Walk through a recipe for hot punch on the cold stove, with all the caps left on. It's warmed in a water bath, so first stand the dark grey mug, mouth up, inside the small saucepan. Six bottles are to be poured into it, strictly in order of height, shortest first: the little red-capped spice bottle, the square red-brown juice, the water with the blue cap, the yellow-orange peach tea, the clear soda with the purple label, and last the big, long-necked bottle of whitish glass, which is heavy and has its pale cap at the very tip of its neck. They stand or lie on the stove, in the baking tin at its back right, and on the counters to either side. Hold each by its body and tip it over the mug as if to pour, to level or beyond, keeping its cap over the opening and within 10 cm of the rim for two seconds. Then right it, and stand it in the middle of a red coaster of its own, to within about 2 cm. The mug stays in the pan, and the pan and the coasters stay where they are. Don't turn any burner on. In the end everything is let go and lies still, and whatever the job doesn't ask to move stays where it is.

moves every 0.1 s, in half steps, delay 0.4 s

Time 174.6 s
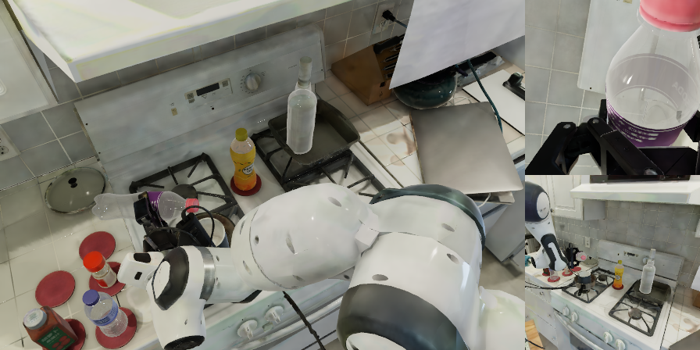C552 R435691377465518592531595494065e538596291

R382510488501474446490
R381514486502472448490
R384514487502466452490
R388514487503464454490
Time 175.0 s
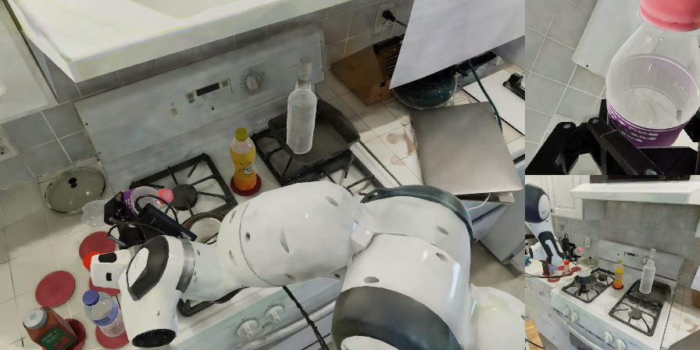C552 R424687374465524590556583500065e535597291

R396512484505460458490
R399510482509456460490
R404510478511454463490
R407510476512452465490
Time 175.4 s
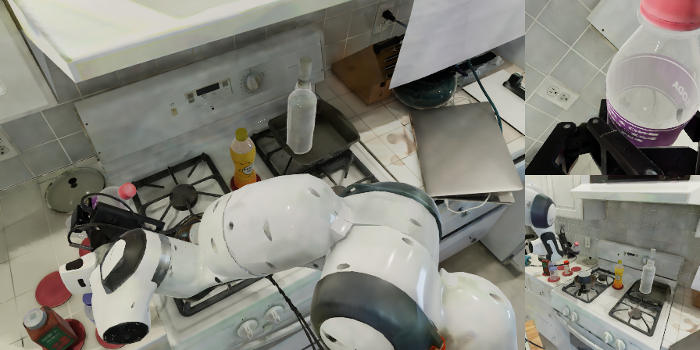C552 R410688372459529586574567512065e531601296

R409510472513450467490
R412510468513450467490
R414510464513450467490
R414512460516450468490
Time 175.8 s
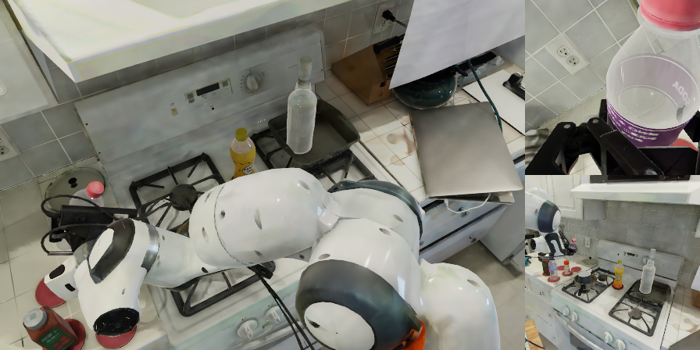C552 R398689369449534579581550530065e528605300

R415514454516450468490
R415516450515450466490
R416518447515452466490
R417520444512452465490
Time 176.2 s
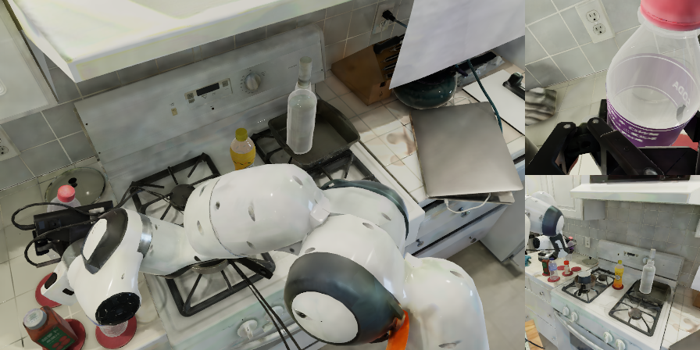C552 R388690364438538569578534552065e525609303

R422524446511456468490
R430526451510460473490
R440524461507466480490
R453526472504474486490
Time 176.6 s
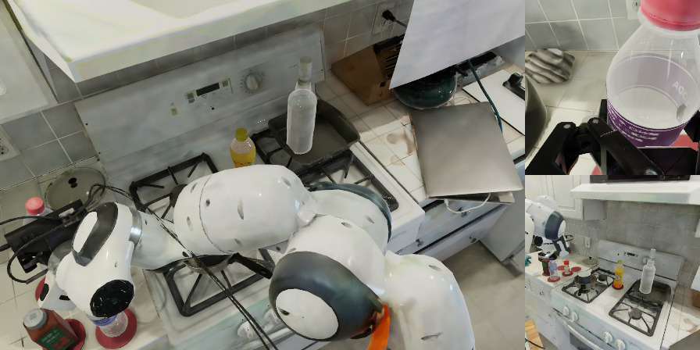C552 R379693356431544557569516571065e521613304

R464524482502480492490
R471522489500486496490
R474518492498488497490
R477512493499490498490
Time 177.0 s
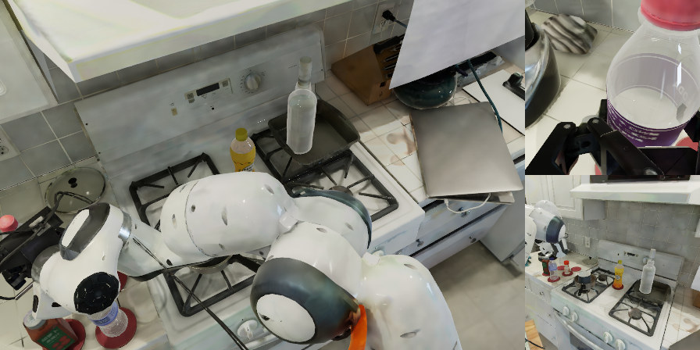C552 R372697349429551548557503582065e516617305

R479510492497492499490
R482510492498492501490
R482512492498492501490
R483508494498492501490
